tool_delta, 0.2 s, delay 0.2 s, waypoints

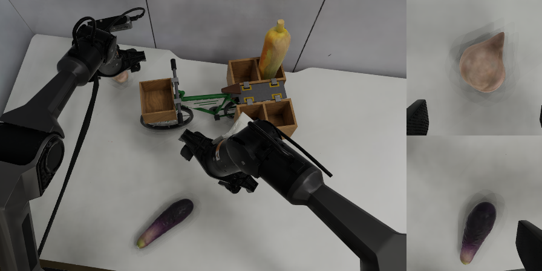R 7 686 200, -30 95 13, 79 32 -53, 79. L -220 775 475, -8 94 32, 97 0 25, 79. Camera 865, 0 93 36, 100 0 0

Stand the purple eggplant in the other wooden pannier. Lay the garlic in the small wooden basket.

R429511587471480538501 L501501504500500500501
